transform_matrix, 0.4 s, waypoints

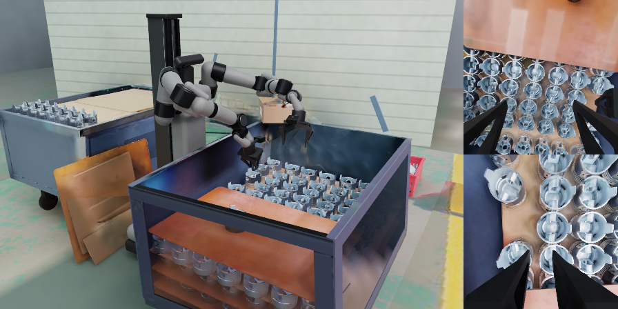R 329 32 178, 1 38 -93, 100 -2 0, 30. L 539 2 334, 6 -32 -95, -98 -18 0, 89. Camera 1200 -1469 866, -52 78 -34, 83 55 0
right matrix: 0.015 1.000 0.010 0.329 0.925 -0.018 0.378 0.032 0.379 0.004 -0.926 0.178; gripper: 0.030
left matrix: 0.173 -0.983 0.055 0.539 -0.931 -0.181 -0.317 0.002 0.322 0.003 -0.947 0.334; gripper: 0.089

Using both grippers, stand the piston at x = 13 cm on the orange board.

right matrix: 0.007 1.000 -0.004 0.285 0.929 -0.005 0.371 0.174 0.371 -0.006 -0.929 0.110; gripper: 0.031
left matrix: 0.173 -0.983 0.056 0.539 -0.930 -0.182 -0.318 0.002 0.323 0.003 -0.946 0.334; gripper: 0.090
